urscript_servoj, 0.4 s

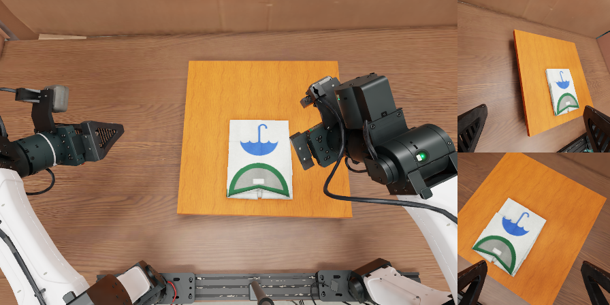R joints 24 77 89 -71 -3 -4, 287 -115 308, 50 26 -83, 48 -88 1, 97. L joints 35 82 94 -86 49 29, 288 291 334, 57 -52 -64, -22 -84 49, 97. Camera 45 32 888, 33 3 -94, -2 -100 -4
servoj([0.4201, 1.3389, 1.5612, -1.2468, -0.0576, -0.0663]) # right
rq_move(2) # right
servoj([0.6070, 1.4254, 1.6405, -1.5052, 0.8522, 0.5080]) # left
rq_move(2) # left

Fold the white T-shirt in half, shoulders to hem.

servoj([0.2910, 1.5141, 1.8689, -1.4695, -0.1236, 0.1207]) # right
rq_move(0) # right
rq_move(0) # left
